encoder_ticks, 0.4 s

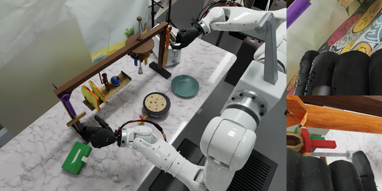R joints -70 -4 59 -107 -117 -11 -41, 477 -298 296, 63 -8 -77, -14 -99 0, 41, tips 10 -128 212, 26 -166 200, 12 -122 113, 25 -126 115, 25 -115 98. L joints 102 -82 -93 -106 32 22 34, 497 350 251, 94 -33 2, 33 94 1, 48, tips -25 137 195, -14 190 200, -8 130 109, -4 126 98, 9 126 85. Camera 41 551 1052, 36 -46 -81, -79 -61 0
1251,2002,2723,836,720,1926,1577,41,10,-128,212,26,-166,200,12,-122,113,25,-126,115,25,-115,98,3205,1110,995,843,2418,2293,2433,48,-25,137,195,-14,190,200,-8,130,109,-4,126,98,9,126,85

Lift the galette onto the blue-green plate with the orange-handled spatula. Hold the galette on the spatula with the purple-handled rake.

1202,1978,2687,818,629,2069,1685,44,10,-128,212,26,-166,200,12,-122,113,25,-126,115,25,-115,98,3026,1036,1012,995,2469,2387,2522,47,-25,137,196,-14,191,200,-9,130,109,-4,126,98,9,126,85
